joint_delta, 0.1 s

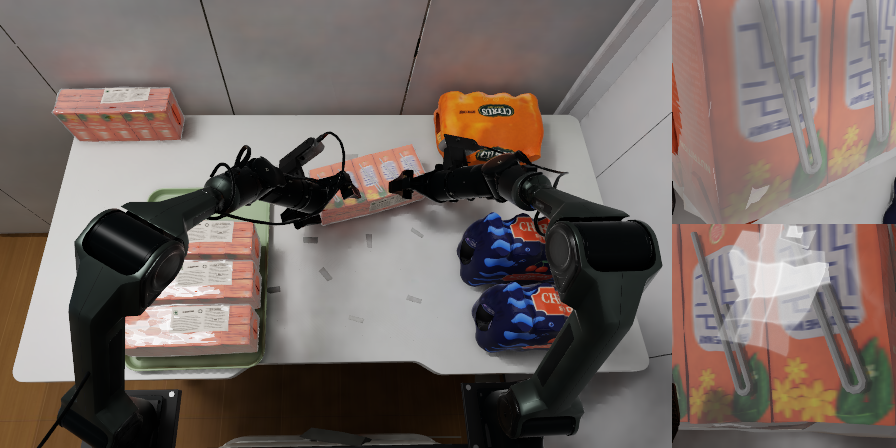R joints 1 119 -66 58 34 -51, 432 -186 64, 34 52 -78, 19 -85 -49, 100. L joints -29 125 -80 -58 31 1, 390 -27 71, 18 -61 -77, 22 -74 64, 100. Camera 2 -2 862, 40 -3 -92, -1 -100 2

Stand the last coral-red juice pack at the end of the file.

R513495501462566554499 L468475510453500510500
